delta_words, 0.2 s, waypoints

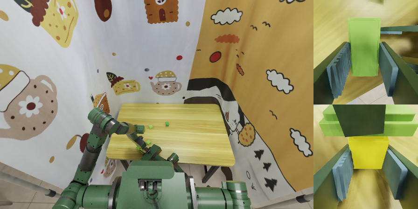R -151 1076 505, -70 40 58, 64 0 77, 31. L -167 1033 512, 8 99 9, 77 0 -64, 31. Camera 1094, -2 73 68, 100 3 0

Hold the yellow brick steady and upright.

R left 1 down 1 near 3 tipaway 0 close 31 L down 1 away 1 tipaway 0 close 31
